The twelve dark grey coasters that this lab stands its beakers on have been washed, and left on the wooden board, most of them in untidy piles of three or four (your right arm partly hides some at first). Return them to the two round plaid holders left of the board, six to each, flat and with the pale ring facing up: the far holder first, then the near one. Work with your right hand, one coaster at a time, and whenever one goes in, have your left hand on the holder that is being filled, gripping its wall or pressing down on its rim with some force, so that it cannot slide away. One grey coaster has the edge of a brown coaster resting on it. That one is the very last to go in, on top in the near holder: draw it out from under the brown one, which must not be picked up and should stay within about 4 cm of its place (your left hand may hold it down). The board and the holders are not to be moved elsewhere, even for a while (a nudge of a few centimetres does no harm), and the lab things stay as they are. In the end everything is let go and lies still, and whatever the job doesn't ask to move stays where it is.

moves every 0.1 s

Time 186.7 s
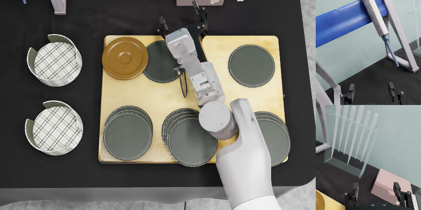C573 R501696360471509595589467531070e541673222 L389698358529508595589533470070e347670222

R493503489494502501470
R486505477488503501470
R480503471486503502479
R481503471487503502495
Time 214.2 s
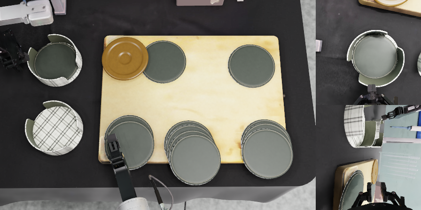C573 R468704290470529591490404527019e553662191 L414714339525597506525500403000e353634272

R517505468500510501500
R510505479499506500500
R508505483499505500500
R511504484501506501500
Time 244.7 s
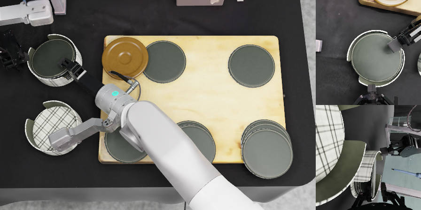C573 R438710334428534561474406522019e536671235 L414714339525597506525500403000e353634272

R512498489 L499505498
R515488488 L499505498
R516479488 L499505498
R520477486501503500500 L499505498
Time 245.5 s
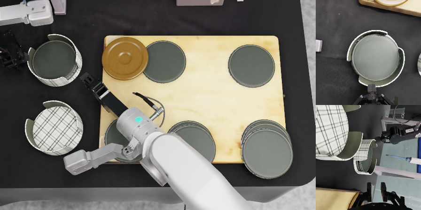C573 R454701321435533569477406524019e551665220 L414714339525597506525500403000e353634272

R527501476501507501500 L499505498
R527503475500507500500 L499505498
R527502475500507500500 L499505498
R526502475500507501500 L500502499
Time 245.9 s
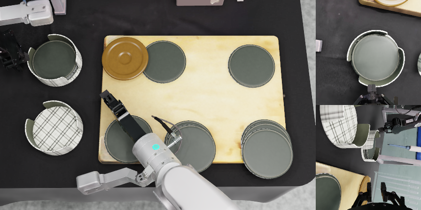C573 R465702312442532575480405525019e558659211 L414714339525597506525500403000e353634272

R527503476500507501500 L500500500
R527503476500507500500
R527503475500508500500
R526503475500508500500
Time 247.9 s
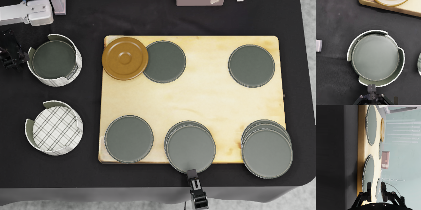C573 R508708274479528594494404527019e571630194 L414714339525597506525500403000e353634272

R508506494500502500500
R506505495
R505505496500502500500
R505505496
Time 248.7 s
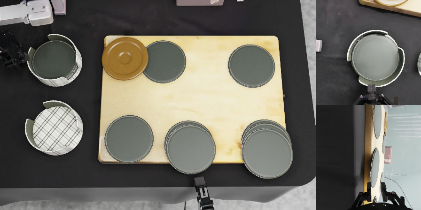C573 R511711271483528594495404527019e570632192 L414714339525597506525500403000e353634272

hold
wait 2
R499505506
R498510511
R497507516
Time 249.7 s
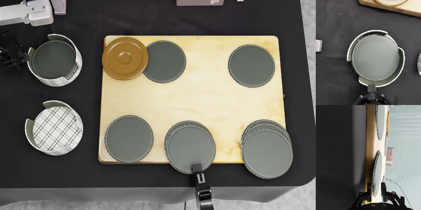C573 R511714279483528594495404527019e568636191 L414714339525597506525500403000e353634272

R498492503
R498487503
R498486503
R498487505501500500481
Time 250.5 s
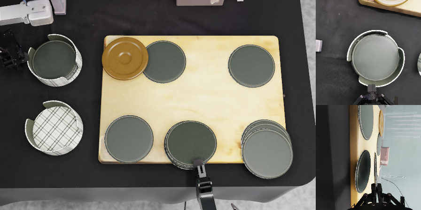C573 R509706282482529594494404528004e571631195 L414714339525597506525500403000e353634272

R474489517500493501500
R470490522501492501498
R469492522501492501498
R469494522500493501498
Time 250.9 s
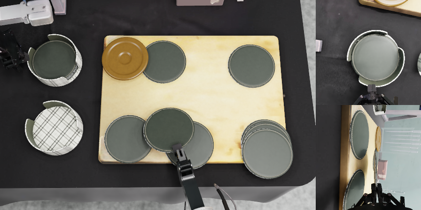C573 R498704290472530591491404528004e570636197 L414714339525597506525500403000e353634272

R470494523500493501498
R470494523500493501498
R471495523500492500498
R471495523501492500498
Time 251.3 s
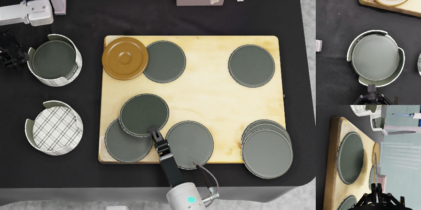C573 R486704298462531587488405528004e567644199 L414714339525597506525500403000e353634272

R471495524501493500498
R470496523500493500498
R470495523500492500498
R471495523501492500498
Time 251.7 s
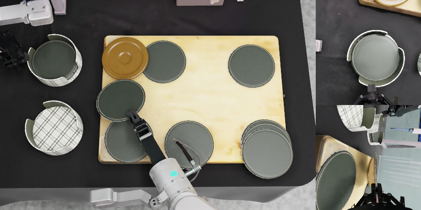C573 R475703306452532582484405528004e562653204 L414714339525597506525500403000e353634272

R471495524501493500498
R470496523500493500498
R470495523500492500498
R470495523500492500498
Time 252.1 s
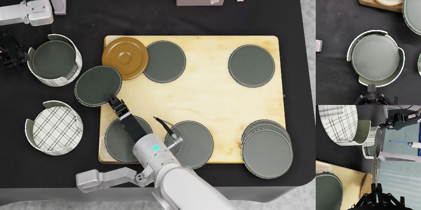C573 R463703315444533576480406527004e556661212 L414714339525597506525500403000e353634272

R471495523501493500498
R470495523501492500498
R470496522500492500498
R482496515500496500498
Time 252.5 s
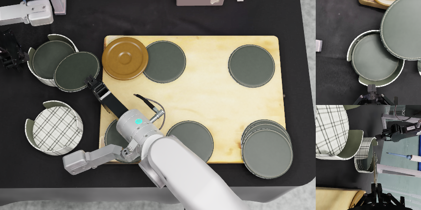C573 R453701323436533569477406524004e550666222 L414714339525597506525500403000e353634272

R484497513500496500498
R482500512500495500498
R481498514500496500498
R488499508
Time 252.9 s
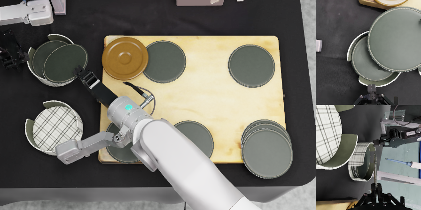C573 R447701328433534566476406524004e545668227 L414714339525597506525500403000e353634272

R490499507500497500498
R490500506500497500498
R490500507500498500498
R491500505500498500498
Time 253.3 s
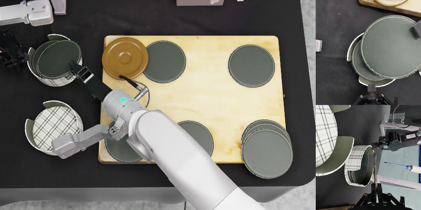C573 R443702330430534563475406523004e543669231 L414714339525597506525500403000e353634272

R492500505
R493500505500498500498
R492500504
R493500504500498500498
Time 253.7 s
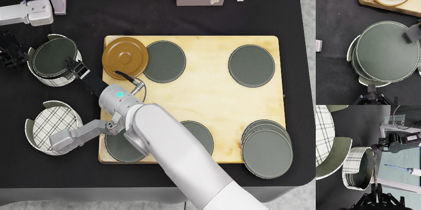C573 R441702332429534562474406523004e541669233 L414714339525597506525500403000e353634272

R495499502
R498499501
hold
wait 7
R499502501 L499503499
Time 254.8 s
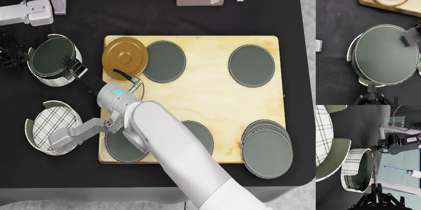C573 R440702332428534561474406522003e540670234 L414714339525597506525500403000e353634272

R498504502 L499505498
R495510505 L499505498
R493514506 L499505498
R494512505 L499505498
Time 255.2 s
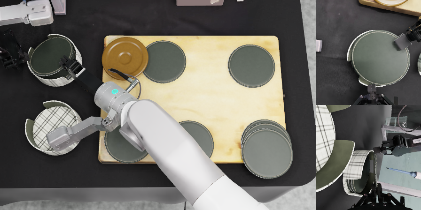C573 R438706334428534561474406522003e537671235 L414714339525597506525500403000e353634272

R497508504 L499505498
R499506502501500500518 L499505498
R500506501501500500518 L499505498
R502505498500500500514 L499505498
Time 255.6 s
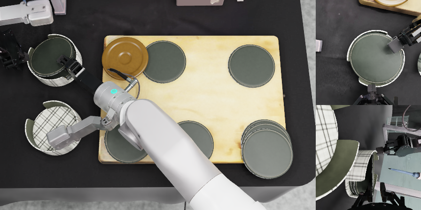C573 R437708335428533561474406521018e536671236 L414714339525597506525500403000e353634272

R503504497 L499505498
R508501493 L499505498
R513499489 L499505498
R516489488 L499505498
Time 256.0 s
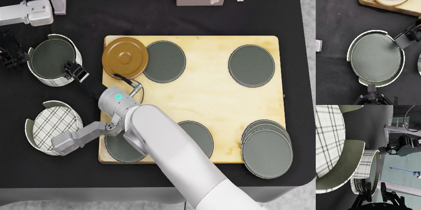C573 R440708332428534561474406522019e539670233 L414714339525597506525500403000e353634272

R517480488 L499505498
R521479485500503500500 L499505498
R526485481500506499500 L499505498
R528494476500508499500 L499505498
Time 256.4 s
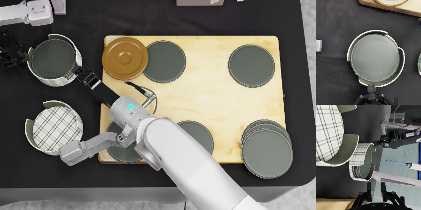C573 R449701326432534565475406523019e548666226 L414714339525597506525500403000e353634272

R528499475500508500500 L499505498
R528503475500508500500 L499505498
R529504476500508500500 L499505498
R529504475500508500500 L499505498
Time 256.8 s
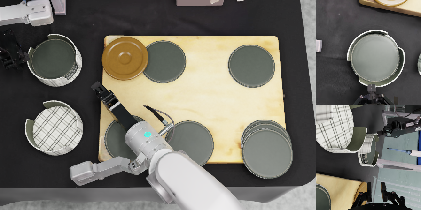C573 R460702316440534573478406526019e556661215 L414714339525597506525500403000e353634272

R530505475499508500500 L499505498
R529505474499507500500 L500502499
R529505475500507500500 L500500500
R529505475500508499500
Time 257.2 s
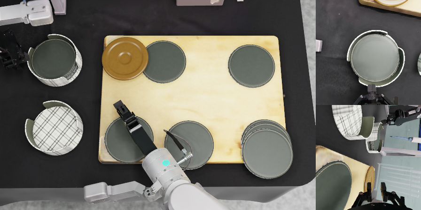C573 R472703307449533579482406528019e562653206 L414714339525597506525500403000e353634272

R529505475499508499500
R528504474499507500500
R528505475499507500500
R528506475499508499500
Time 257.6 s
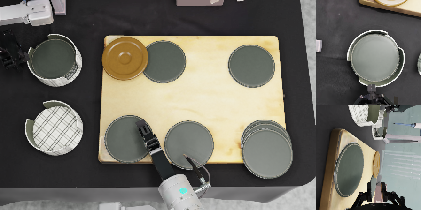C573 R483705298459534585485406530019e567644201 L414714339525597506525500403000e353634272

R528505475499508499500
R528505474499508500500
R528505475500507500500
R528506474499507500500
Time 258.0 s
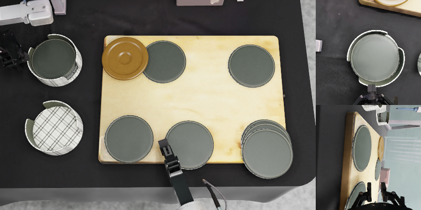C573 R495706288469533589489406531019e570636198 L414714339525597506525500403000e353634272

R528506475499508499500
R516504484499504499500
R513504486499503500500
R516502487501504500500
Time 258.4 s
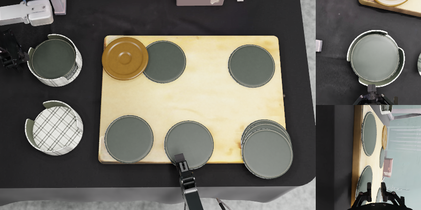C573 R502707281475533591492406532019e571631197 L414714339525597506525500403000e353634272

R517506485500504499500
R511505491
R509505494499502499500
R509505495500503499500
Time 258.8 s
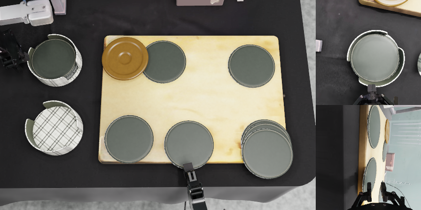C573 R506709278479534592493406533019e571630197 L414714339525597506525500403000e353634272

R509506494
R508506494500502500500
R507505495
R506505495
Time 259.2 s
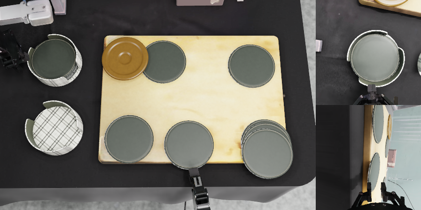C573 R509711275481534592494406533019e571630196 L414714339525597506525500403000e353634272

R506504496500501500500
R506504496500502499500
R504502498
R502501499
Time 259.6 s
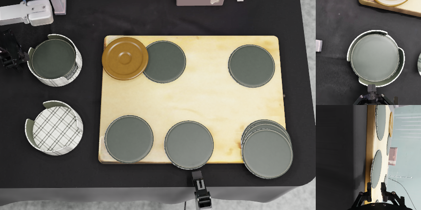C573 R510712274483534592494406534019e571631195 L414714339525597506525500403000e353634272

hold
hold
R500506505
R499511510
R498508515
